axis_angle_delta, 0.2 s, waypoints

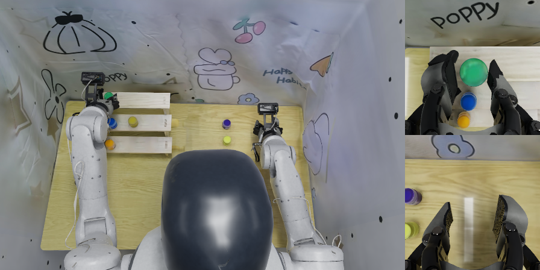R 524 -236 110, 76 -1 -64, 0 -100 1, 55. L 576 328 236, 76 -2 -65, -2 -100 0, 35. Camera 28 10 1288, 36 -1 -93, -1 -100 0

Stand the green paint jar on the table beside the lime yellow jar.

right position: 0.0 0.0 0.0; rotation: 0.64 0.39 0.66 0.1
left position: -0.7 0.2 1.7; rotation: 0.04 -0.97 0.25 0.4; gripper: 2.2
